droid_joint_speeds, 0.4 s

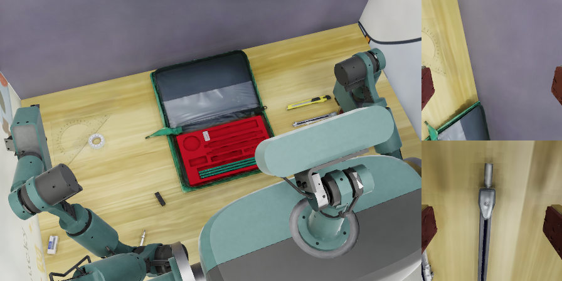R joints 128 -108 84 92 -15 -127 -83, 349 -355 44, -3 0 -100, -100 2 3, 62. L joints -111 -119 105 -148 27 106 -64, 475 370 292, 84 -10 -53, 51 -16 84, 68. Camera -129 213 1196, 43 -16 -89, -35 -94 0

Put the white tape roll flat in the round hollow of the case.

[0.33, -0.04, -0.36, -0.35, 0.31, -0.37, -0.67, 0.00, -0.36, 0.33, -0.22, 1.21, -0.57, 0.28, 0.26, 0.22]
